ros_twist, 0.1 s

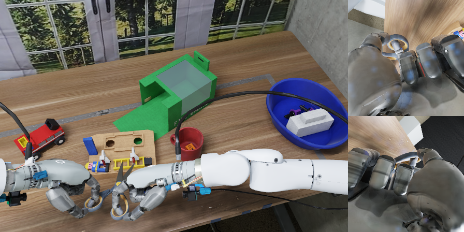R 310 113 152, -48 62 -62, -86 -48 19, 4, tips -49 -155 228, -48 -166 229, -23 -143 136, -2 -144 133, 17 -151 126. L 350 184 147, -42 -5 -91, 77 -55 -33, 5, tips -72 155 214, -73 169 216, -45 148 126, -24 150 123, -4 157 116. Camera 39 67 852, 59 -17 -79, -28 -96 0

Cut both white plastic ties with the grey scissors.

right_twist: {linear: {x: 0.000, y: 0.000, z: 0.000}, angular: {x: 0.06, y: 0.00, z: 0.02}}
right_gripper: {position: 0.000}
right_thumb: {thumb_x: 0.000, thumb_y: 0.000, thumb_z: 0.000}
right_index: {index_x: 0.000, index_y: 0.000, index_z: 0.000}
right_middle: {middle_x: 0.000, middle_y: 0.000, middle_z: 0.000}
right_ring: {ring_x: 0.000, ring_y: 0.000, ring_z: 0.000}
right_little: {little_x: 0.000, little_y: 0.000, little_z: 0.000}
left_twist: {linear: {x: 0.003, y: 0.007, z: 0.004}, angular: {x: -0.01, y: -0.03, z: -0.03}}
left_gripper: {position: 0.000}
left_thumb: {thumb_x: 0.000, thumb_y: 0.000, thumb_z: 0.000}
left_index: {index_x: 0.000, index_y: 0.000, index_z: 0.000}
left_middle: {middle_x: 0.000, middle_y: 0.000, middle_z: 0.000}
left_ring: {ring_x: 0.000, ring_y: 0.000, ring_z: 0.000}
left_little: {little_x: 0.000, little_y: 0.000, little_z: 0.000}
